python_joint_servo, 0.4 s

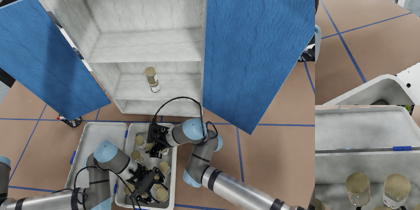R joints 31 -52 71 -19 120 0, 427 22 92, -1 72 -70, 100 0 -1, 58. L joints -20 -128 -85 -139 -127 26, 228 -58 95, -33 -57 -75, -87 50 0, 57. Camera 149 -198 923, 51 20 -84, 10 -98 -18
right.servo_j([0.534, -0.905, 1.237, -0.325, 2.096, -0.001])
right.gripper.move(0.058)
left.servo_j([-0.345, -2.231, -1.486, -2.432, -2.221, 0.457])
left.gripper.move(0.057)

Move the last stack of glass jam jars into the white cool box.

right.servo_j([0.571, -0.955, 1.471, -0.511, 2.053, 0.066])
right.gripper.move(0.072)
left.servo_j([-0.375, -2.155, -1.705, -2.320, -2.204, 0.385])
left.gripper.move(0.072)
